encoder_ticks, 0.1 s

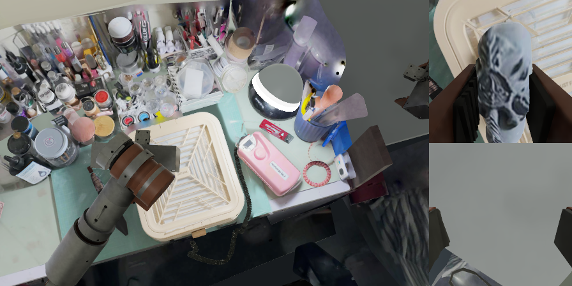R joints -79 53 102 -120 41 114 -19, 461 -438 105, 30 2 -95, 63 -76 18, 72. L joints -122 -99 130 -98 -10 116 -37, 481 142 120, 18 -8 -98, -36 -93 1, 27. Camera 218 88 1021, 27 -9 -96, -32 -95 0
1149,2649,3211,682,2512,3348,1829,72,662,923,3533,934,1930,3368,1623,27

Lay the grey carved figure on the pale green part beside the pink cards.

1149,2649,3211,682,2512,3348,1829,72,695,945,3501,851,1973,3440,1500,0
